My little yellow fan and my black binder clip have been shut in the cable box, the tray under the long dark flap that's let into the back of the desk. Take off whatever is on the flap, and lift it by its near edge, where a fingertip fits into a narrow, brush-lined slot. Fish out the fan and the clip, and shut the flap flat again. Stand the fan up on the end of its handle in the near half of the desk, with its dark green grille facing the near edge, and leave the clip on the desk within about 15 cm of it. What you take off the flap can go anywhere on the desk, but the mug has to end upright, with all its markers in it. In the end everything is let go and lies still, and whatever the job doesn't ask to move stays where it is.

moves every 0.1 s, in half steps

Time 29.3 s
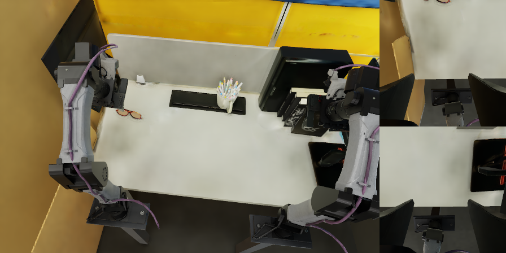C557 R609661357505587549599500489087 L433663375504588547599502488087

R495506504502500499463
R489510510503498501463
R477522522509496500479
R460530532513494500500
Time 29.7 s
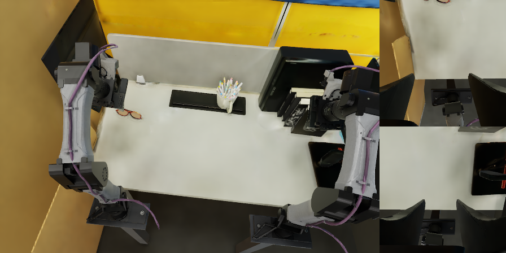C557 R607665361504586551600500491050 L433663375504588547599502488087

R448538534514492502500
R444542536514494502500
R447544537514496502500
R447544537514496502500
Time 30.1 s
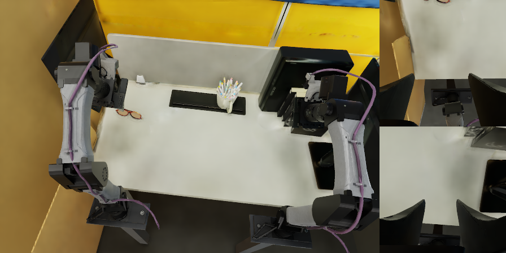C557 R598674369500581558600501498050 L433663375504588547599502488087

R448544536514496502500
R448544536514496502500
R464528522510500502500
R464528522510500502500
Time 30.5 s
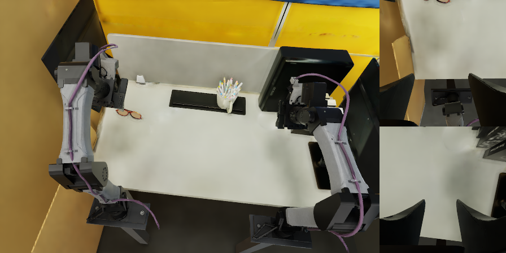C557 R591682375497577563600502502050 L433663375504588547599502488087

R458530533514498502500
R447540538514494502500
R463530524508496503500
R464534526507498501500
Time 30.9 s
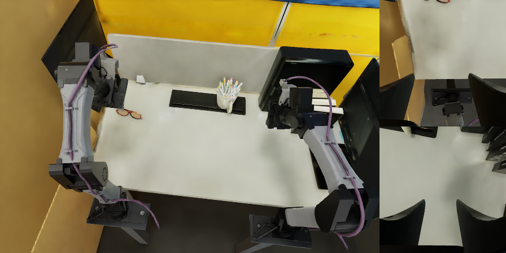C557 R585687380494573568600502506050 L433663375504588547599502488087

R458542538512496501500
R447556541510494502500
R463548524
R464546526504498500500
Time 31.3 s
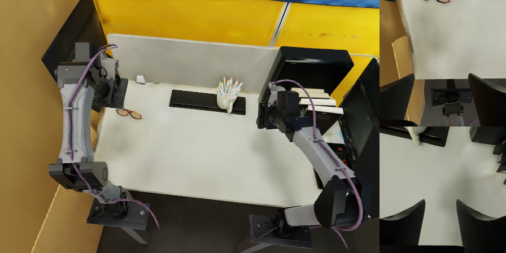C557 R577695387491567573599502511050 L433663375504588547599502488087

R458542538512496501500
R449554542512494501500
R463548524
R463548524504496500500
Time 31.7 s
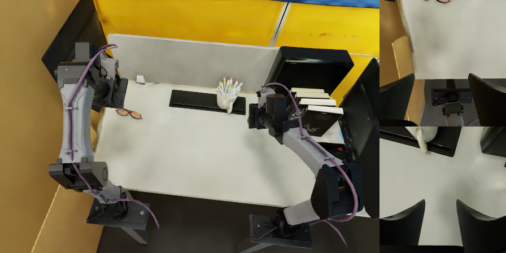C557 R571702393488562577599501515050 L433663375504588547599502488087

R457544536510496502500
R448556540512494501500
R462550523
R465550524504496498500
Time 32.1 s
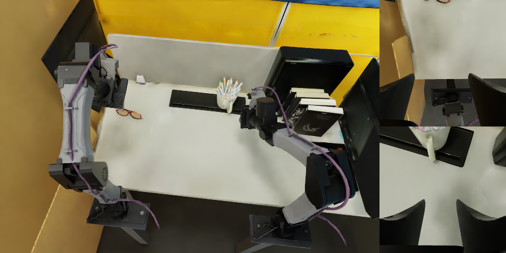C557 R564709399484557581598500519050 L433663375504588547599502488087

R462544536509496500500
R455554541509494500500
R466552525504494498500
R477546522
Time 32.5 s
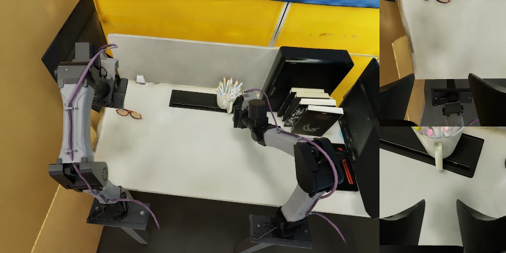C557 R559716406482552583598500521050 L433663375504588547599502488087

R483534526
R484532527
R483520530
R483502535
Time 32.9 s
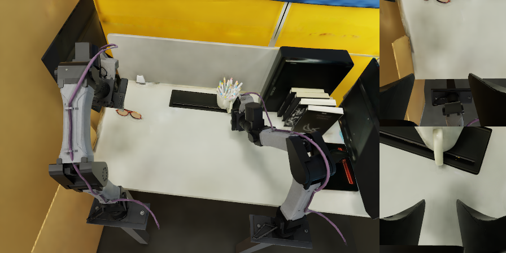C557 R558725407482555581598500521050 L433663375504588547599502488087

R482490537507500501500
R481486535509500500500
R483488535509500500500
R484490532507498501500
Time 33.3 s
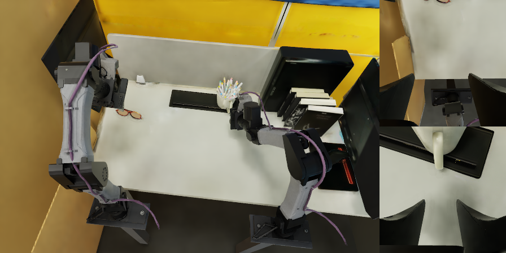C557 R557726409482555582598500521050 L433663375504588547599502488087

R484492532507498501500
R485486529507498501500
R485482525507498501500
R486478522507498501500
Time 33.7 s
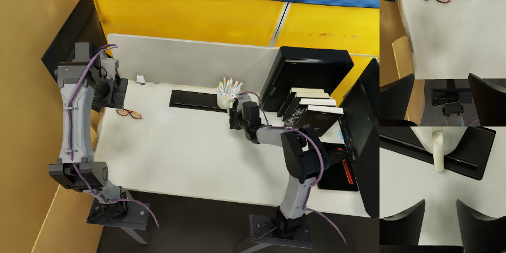C557 R557728411482555582598500521050 L433663375504588547599502488087

R486478522507498501500
R486480522507498501500
R486480522507498501500
R489486514507498501500
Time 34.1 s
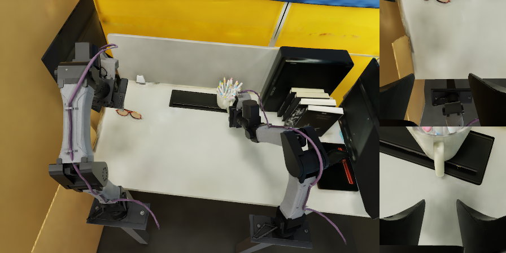C557 R556726413482553583598500521050 L433663375504588547599502488087

R492492506
R495498503
hold
hold
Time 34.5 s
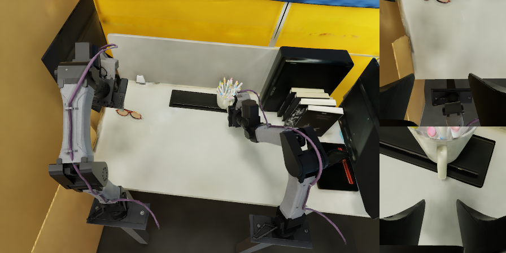C557 R555725413481552583598500522050 L433663375504588547599502488087

hold
hold
hold
hold
R499500507
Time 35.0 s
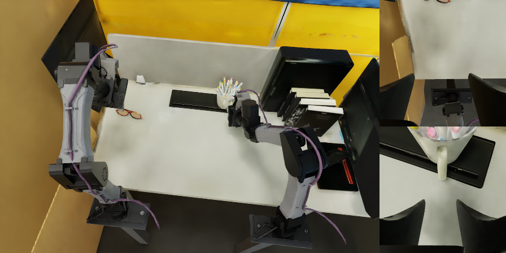C557 R555725413481552583597500522050 L433663375504588547599502488087

R498502514
R495504531500502500500
R494508543
R494512552
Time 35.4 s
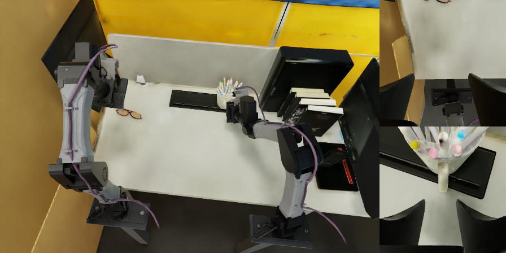C557 R553725420481550584597500522050 L433663375504588547599502488087

R496514548
R498514543495504498500
R503510530
R505508524
